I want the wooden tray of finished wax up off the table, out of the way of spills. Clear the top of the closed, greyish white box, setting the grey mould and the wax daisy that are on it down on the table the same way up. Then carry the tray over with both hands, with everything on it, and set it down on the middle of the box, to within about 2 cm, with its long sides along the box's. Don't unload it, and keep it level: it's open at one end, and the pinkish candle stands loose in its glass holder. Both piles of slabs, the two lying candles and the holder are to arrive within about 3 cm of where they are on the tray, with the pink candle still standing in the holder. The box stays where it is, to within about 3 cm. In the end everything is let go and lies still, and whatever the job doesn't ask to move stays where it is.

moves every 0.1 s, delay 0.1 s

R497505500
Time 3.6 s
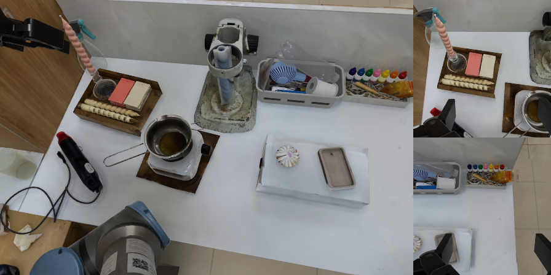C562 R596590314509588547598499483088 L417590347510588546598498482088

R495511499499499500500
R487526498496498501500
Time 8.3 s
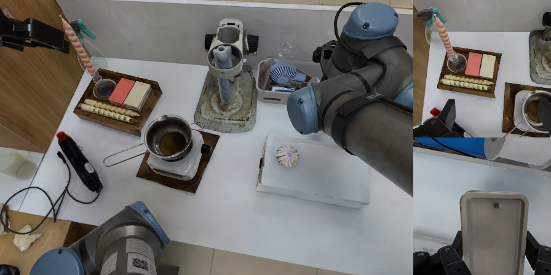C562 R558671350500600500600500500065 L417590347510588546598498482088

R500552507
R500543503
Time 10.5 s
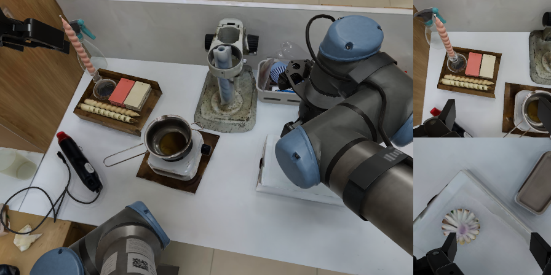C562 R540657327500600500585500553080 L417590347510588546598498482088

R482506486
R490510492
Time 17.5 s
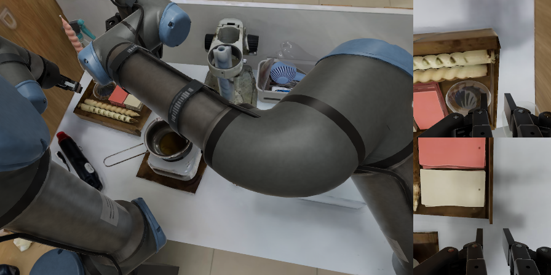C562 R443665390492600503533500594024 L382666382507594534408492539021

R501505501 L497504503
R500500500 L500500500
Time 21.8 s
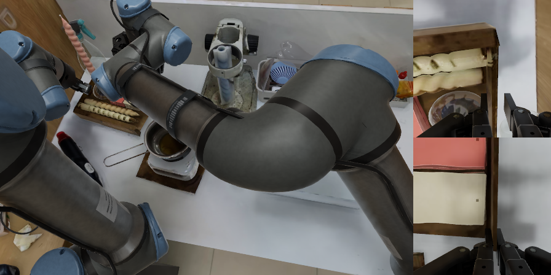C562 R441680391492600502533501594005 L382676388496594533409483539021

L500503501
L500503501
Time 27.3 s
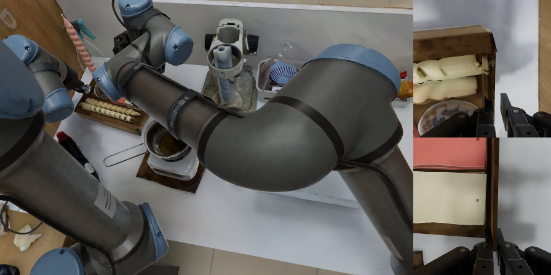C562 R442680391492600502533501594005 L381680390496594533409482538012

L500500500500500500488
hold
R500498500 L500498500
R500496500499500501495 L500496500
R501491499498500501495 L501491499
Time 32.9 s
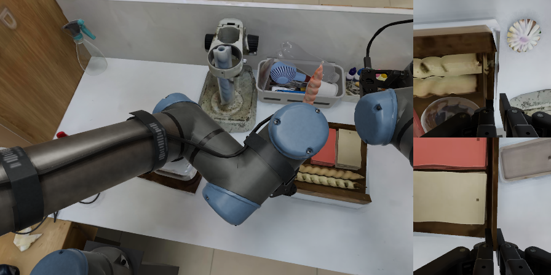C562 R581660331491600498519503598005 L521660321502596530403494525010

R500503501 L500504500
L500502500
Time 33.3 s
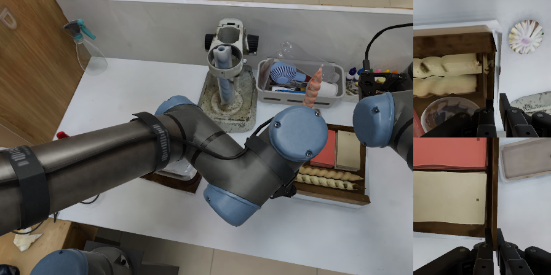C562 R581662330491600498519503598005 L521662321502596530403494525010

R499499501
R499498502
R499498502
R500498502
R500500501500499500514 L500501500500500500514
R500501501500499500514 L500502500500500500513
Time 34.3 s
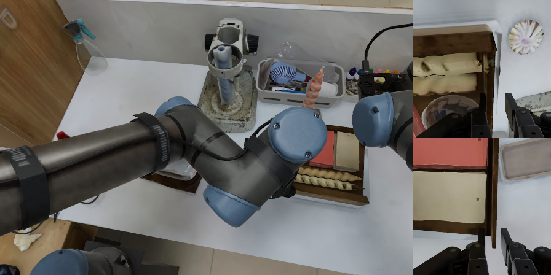C562 R581662330491600498519504598019 L521662321502595530403494525023

R500493501 L500495498
R501487501 L500490496
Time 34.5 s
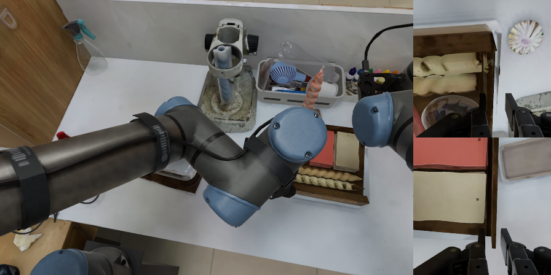C562 R581662330491600498519504598019 L521662321502595530403494525023

R503475502 L500478493
R505468501 L500470491
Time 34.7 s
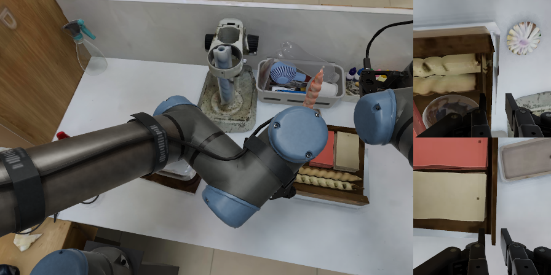C562 R581659330491600498519504598019 L521660320501596529403494525023

R514465499501500500540 L491466488500500499540
R523467497501500500540 L482468486500500499540
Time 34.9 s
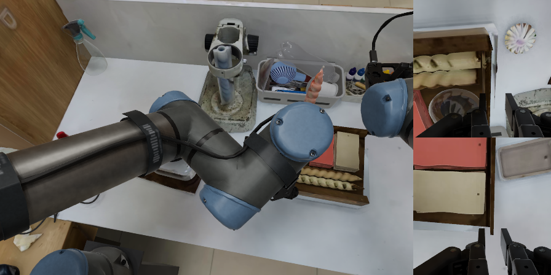C562 R582654331491600498519504598019 L520655318501596530403494525023

R533473495501500500540 L472474485500500500540
R537476494500499500540 L467478485500500500540
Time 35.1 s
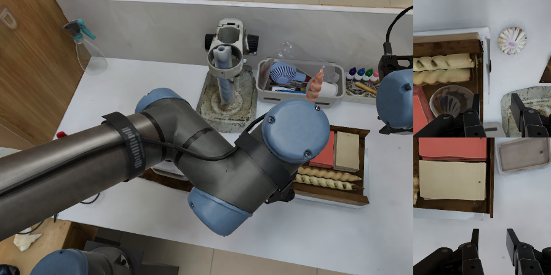C562 R587648330491600498519503598039 L516649315502596530403494525043

R530484495500500500540 L473486489500500500539
R521488497500500500530 L482490492500500500525
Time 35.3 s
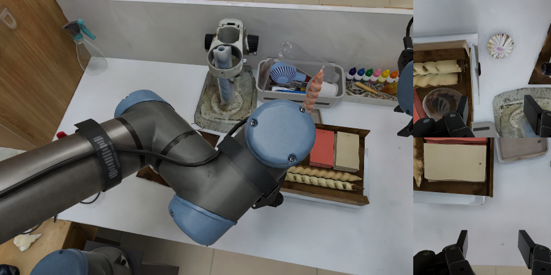C562 R593644328491600498519504598064 L510645313502595530403494525069

R509495499501500500517 L493496497500500500513
R504497500501499500505 L497498499
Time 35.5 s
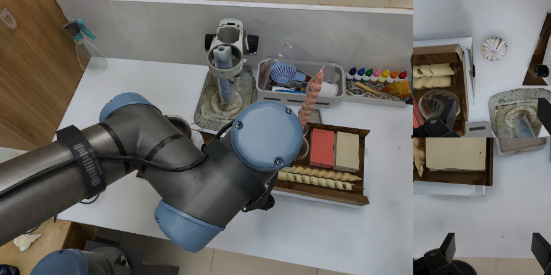C562 R596643328491600498519504598085 L508644312502595530403494525087

hold
hold
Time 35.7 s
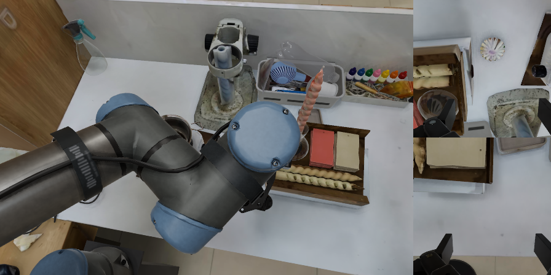C562 R597643328491600498519503598087 L507644311502595530403494525088

hold
hold
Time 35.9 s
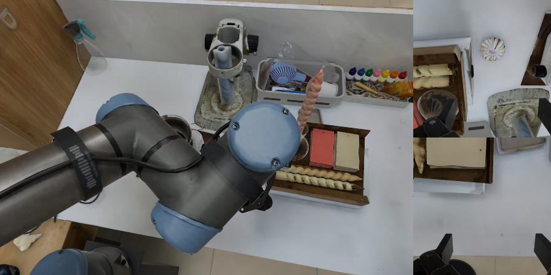C562 R597643328491600498519503598087 L507644312502595530403494525088

hold
hold
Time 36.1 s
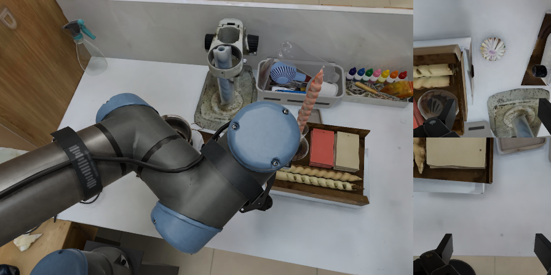C562 R597642328491600499519503598087 L507644311502595530403494525088

hold
hold
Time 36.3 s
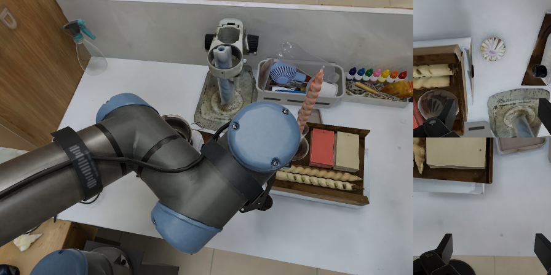C562 R597642328491600499519503598087 L507644311502595530403494525088

hold
hold
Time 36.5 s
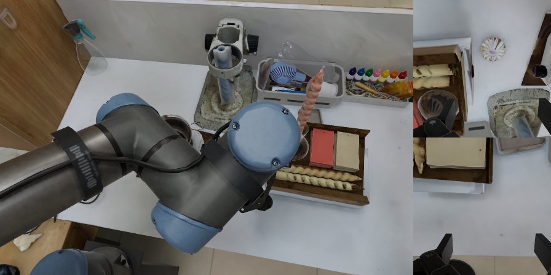C562 R597642328491600499519503598087 L507644311502595530403494525088

hold
hold
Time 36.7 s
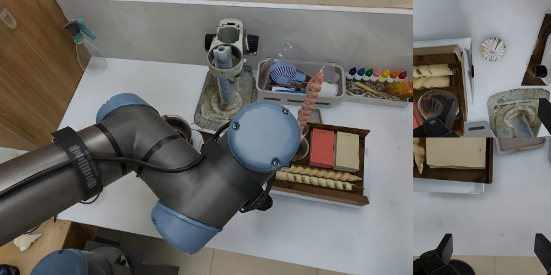C562 R597642328491600499518503598087 L507644311502595530403494525088

hold
hold
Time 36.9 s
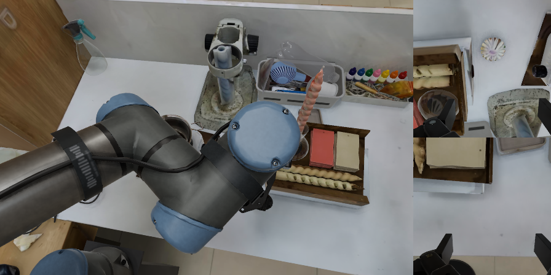C562 R597642328491600499518503598087 L507644311502595530403494525088

done
